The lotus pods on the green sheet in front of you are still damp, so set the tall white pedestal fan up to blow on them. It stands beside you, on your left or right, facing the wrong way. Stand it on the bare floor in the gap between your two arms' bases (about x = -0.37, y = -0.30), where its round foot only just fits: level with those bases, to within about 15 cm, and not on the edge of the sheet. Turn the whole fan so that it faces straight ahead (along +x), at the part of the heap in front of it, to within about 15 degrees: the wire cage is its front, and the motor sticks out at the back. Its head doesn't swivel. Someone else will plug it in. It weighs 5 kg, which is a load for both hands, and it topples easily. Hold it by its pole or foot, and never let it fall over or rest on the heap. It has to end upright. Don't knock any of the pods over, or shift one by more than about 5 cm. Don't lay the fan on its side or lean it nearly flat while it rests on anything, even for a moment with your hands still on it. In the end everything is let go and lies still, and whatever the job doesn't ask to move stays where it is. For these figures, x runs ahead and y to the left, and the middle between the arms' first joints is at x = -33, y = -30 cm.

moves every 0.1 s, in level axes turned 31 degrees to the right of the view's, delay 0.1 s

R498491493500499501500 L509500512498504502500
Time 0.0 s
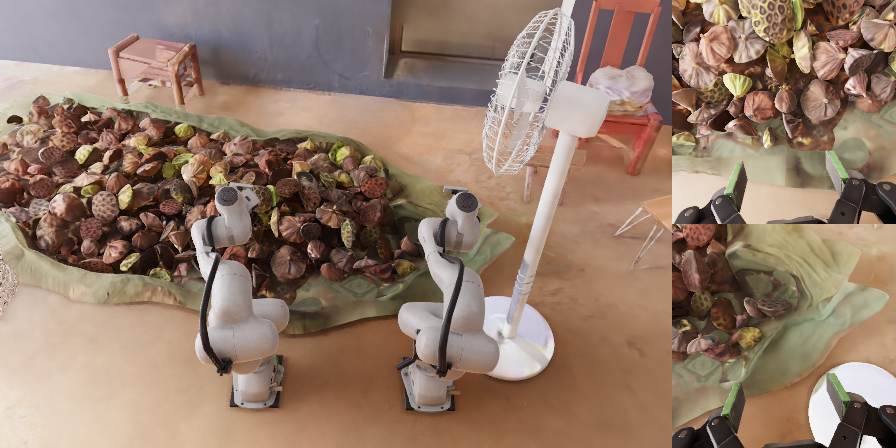C585 R433837293476587543588500548088e494795153 L274837203476589540588502548088e363792083

R496481486500499503500 L518500523496507505500
R495477482500499503500 L521500529495507505500
R497481482500499503500 L520500526495506505500
R497483483500498502500 L521500524495507505500
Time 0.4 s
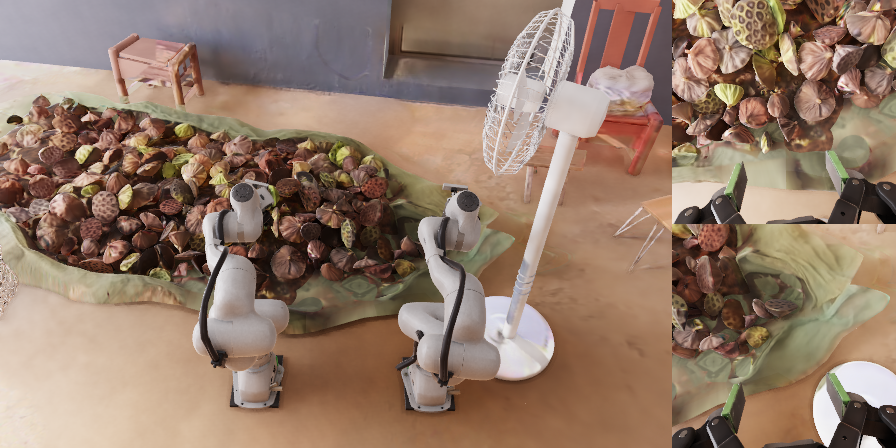C585 R432829287472586543587503550088e497799151 L282837212474589537592511538088e360789085

R497481481500498503500 L525501526496508506500
R498486485 L516501518497505503500
R499488486499499502500 L515501517498505503500
R500485484499498502500 L520501520497507504500
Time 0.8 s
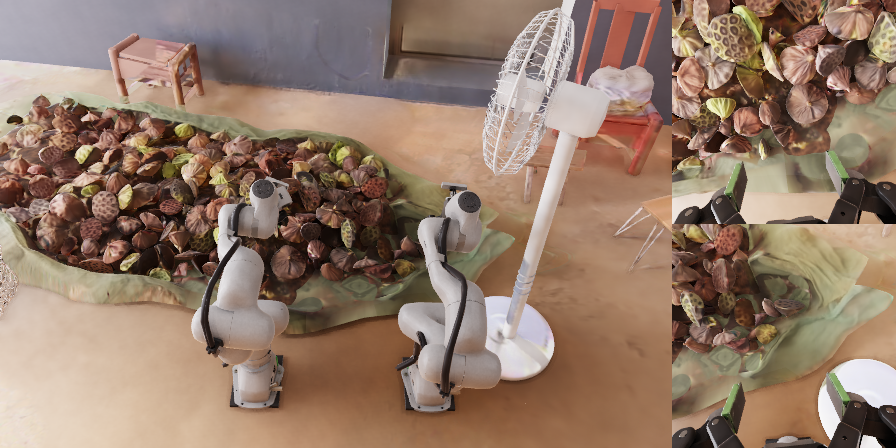C585 R431823281469585542586506551088e499804148 L290837220472589535594518528088e357785089

R500479479500497503500 L528503526496508505500
R501486484 L518503518497505503500
R501490487500498502500 L516502516498505503500
R502487485499498502500 L522502518498507504500
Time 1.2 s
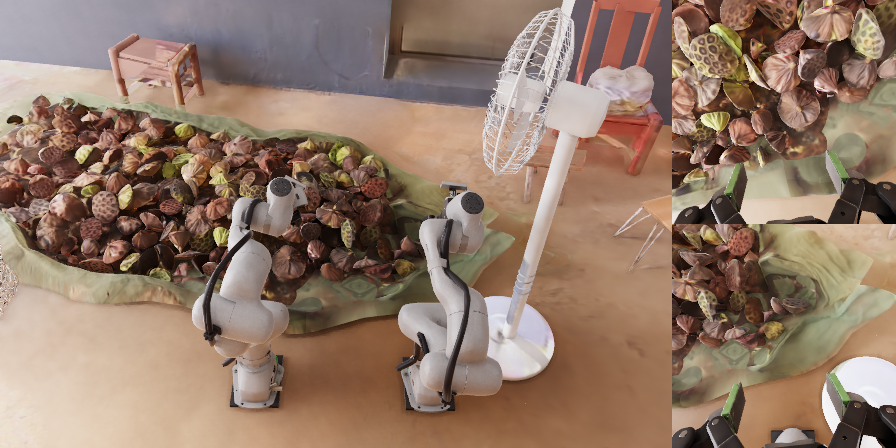C585 R431816275465584541584508554088e502809147 L299839228471589534595525518088e355781093

R503481479500497503500 L530504524497509505500
R503487484 L518503517498505503500
R503490487500498502500 L517503515498505502500
R505487485499498502500 L523503516498507503500
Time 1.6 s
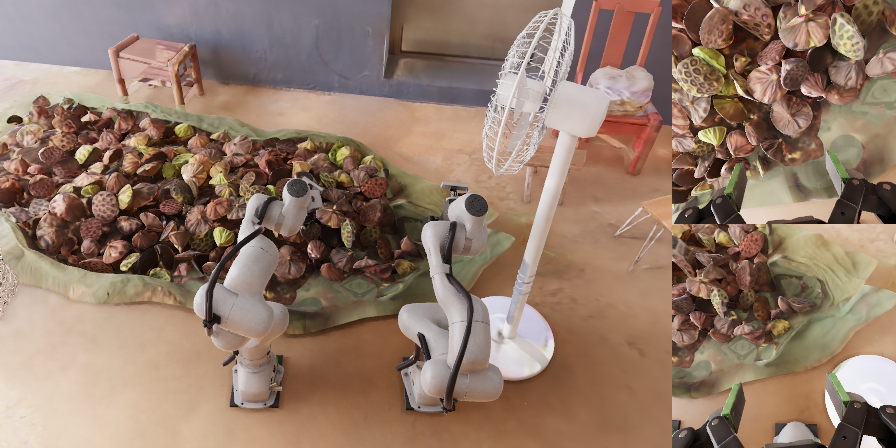C585 R432810269461583541582511556088e504814145 L308840236469589534595530507088e353778097

R507481479500497503500 L532505523498509504500
R506488484 L519504516499505503500
R505491487500498502500 L518504514499505502500
R507489486500497502500 L523504515498507503500
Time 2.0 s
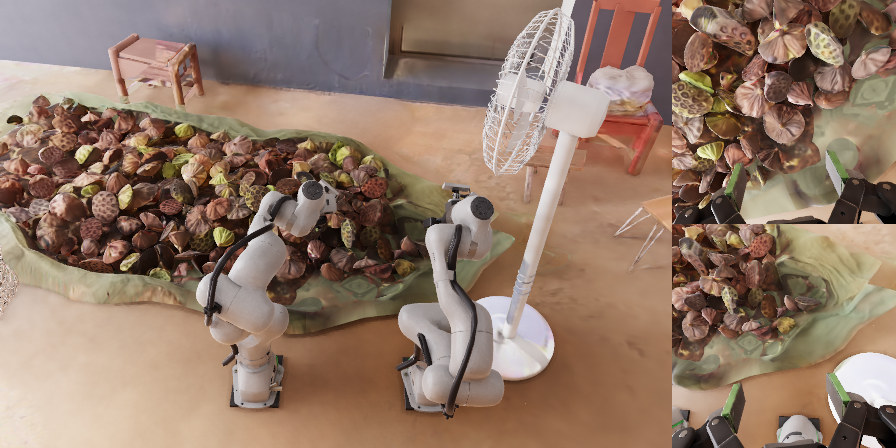C585 R435805262457581540580513559088e505818144 L318842242469588535594534497088e351775102

R510484480500496503500 L532506521498509503500
R508490485499498502500 L520504516499505502500
R508491488499498502500e498505497 L518503514500505501500
R510489487500497502500e497505496 L524504514499508502500
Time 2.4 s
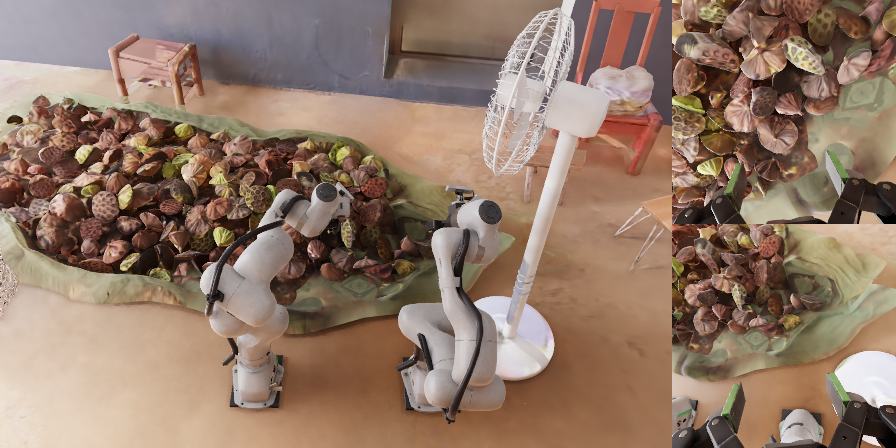C585 R438800256453580538577516562088e507821144 L328843249470588537592537487088e350773107

R514485482500497503500 L533507519498510502500
R510491487 L520505514499505501500
R509493489500497501500 L519504513500505501500
R512491488500496502500 L525504513500508501500
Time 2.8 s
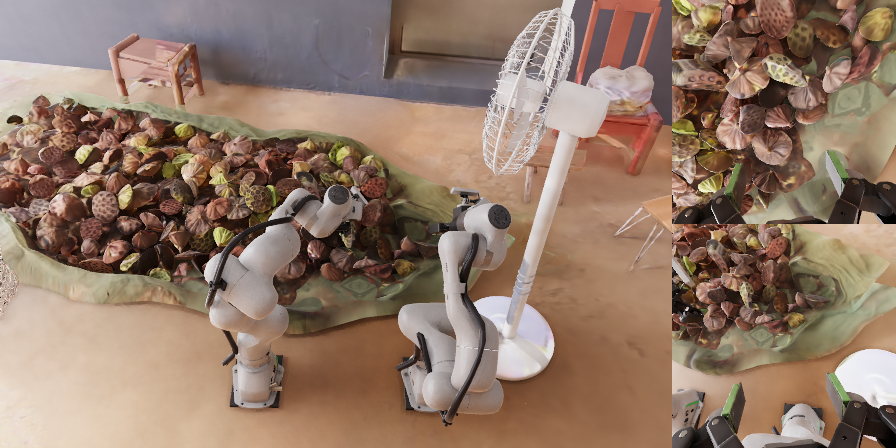C585 R443795251450578537574518565088e507823143 L338845255472588539589539476088e348771113

R517486483500496503500e499506498 L534507517499510501500
R513491487500497502500e495503496 L521505514499506501500
R512493490500498501500 L520504513499506500500
R515492490500498502500 L526504514499508500500
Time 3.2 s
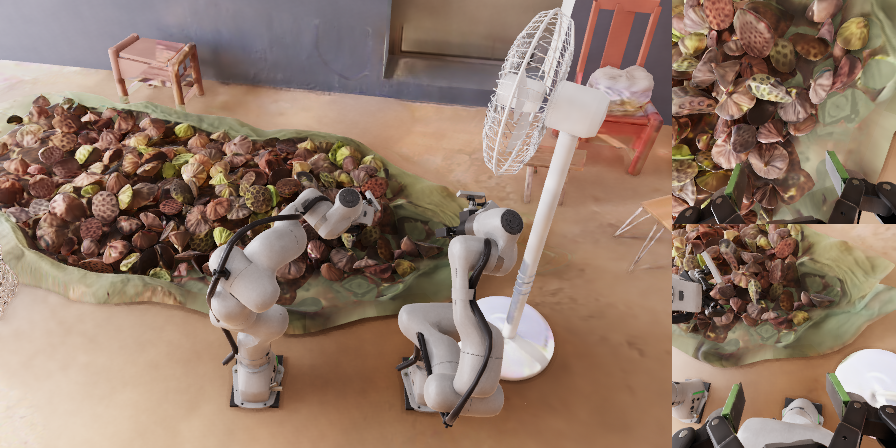C585 R448791245446577535571520568088e508825143 L350848260476588541585539466088e347769119

R520488486500496503500 L534507517499509500500
R514492489500497502500 L522506513500506500500
R513495492500497501500e495498497 L521504511500506499500
R517494492500497501500e491496495 L525504512500508499500
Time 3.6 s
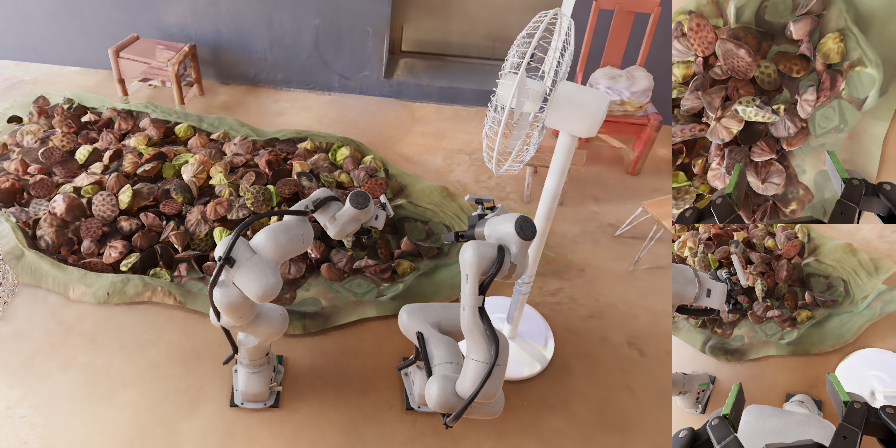C585 R454787241442575532567522571088e508826143 L360850265481588543581539456088e345768126

R524491489500497502500 L535506515499510498500
R516493492 L523505512499506499500
R514495495499497502500 L521503511500506499500
R518495495500496502500e498495501 L527504511500508499500
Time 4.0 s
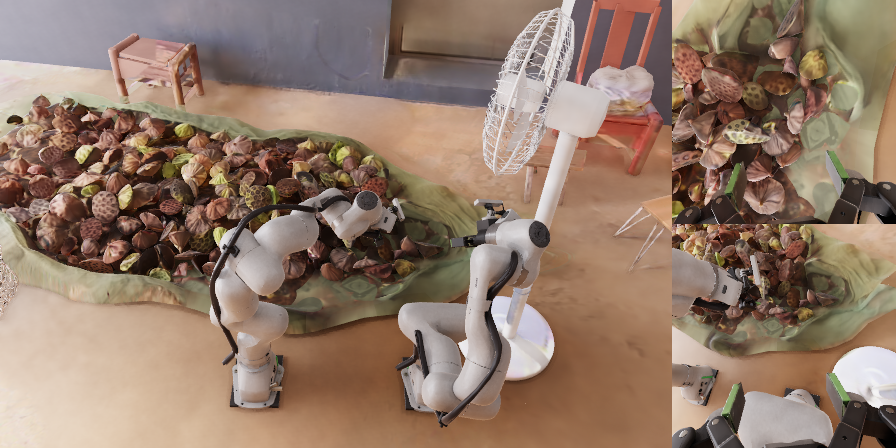C585 R462784238439573530564523573088e506826142 L372851270487589544576537447088e343767133

R526492493500496502500e496493500 L536507513500510497500
R518494494 L522505511500506498500
R516495496500498501500 L522503510500507498500
R520495497501496503500 L528503510500509498500
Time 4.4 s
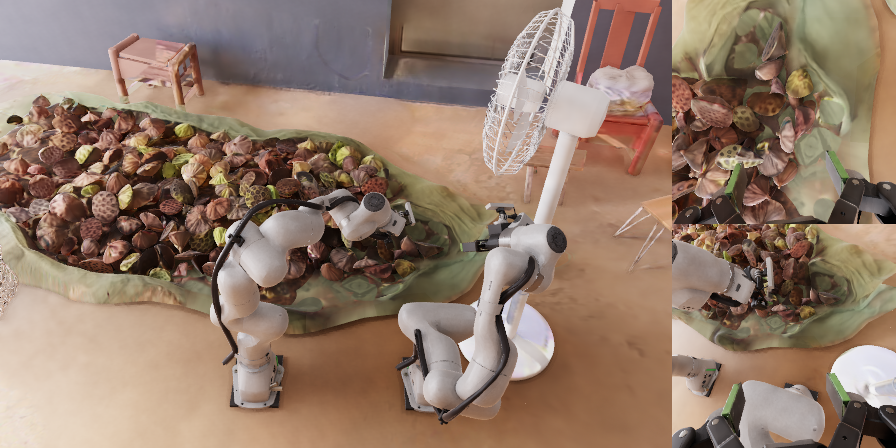C585 R470782235436571528561524576088e507824143 L383853274495589545570535438088e342767140

R528493496500495504500e501493503 L537505513500510496500
R518495497500497502500e496490501 L522505511500506497500
R517494499501498501500 L522503509500506497500
R521493499502498502500 L528502509500508496500
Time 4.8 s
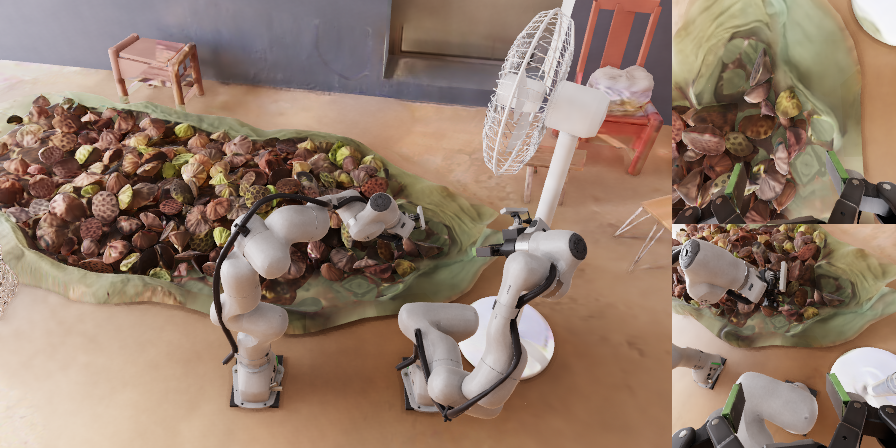C585 R478779234432568526556525579088e509823145 L394855278504589545564532431088e340768148

R530492498502497504500 L538504511500510495500
R521494500501497503500e504493506 L523504509500507496500
R519493502502497502500e501491505 L523503508500507496500
R523492503503498503500 L529501507501509495500
